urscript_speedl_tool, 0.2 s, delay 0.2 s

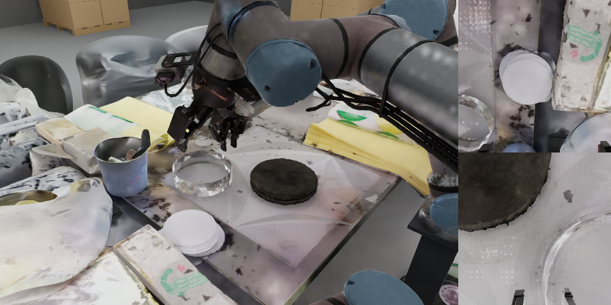R 3 573 996, 0 100 -1, -80 0 -60, 36. L -57 323 589, -29 91 31, -64 6 -77, 88. Camera 669, 0 52 86, 100 -1 0

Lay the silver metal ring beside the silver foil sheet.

speedl(in_tool([0.003, 0.000, 0.000, 0.00, 0.00, 0.00]), a=5) # right
rq_move(150) # right
speedl(in_tool([-0.002, -0.004, 0.003, 0.01, 0.01, -0.01]), a=5) # left
rq_move(0) # left
